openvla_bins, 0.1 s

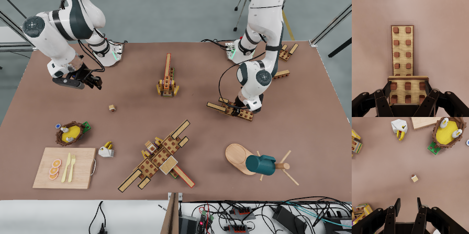R -430 -163 768, 2 34 94, -98 -19 9, 43. L 384 -52 945, 1 34 94, -37 88 -31, 78. Camera 939, -2 -34 -94

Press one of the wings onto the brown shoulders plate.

128 128 128 128 128 128 122 128 128 128 128 128 128 107
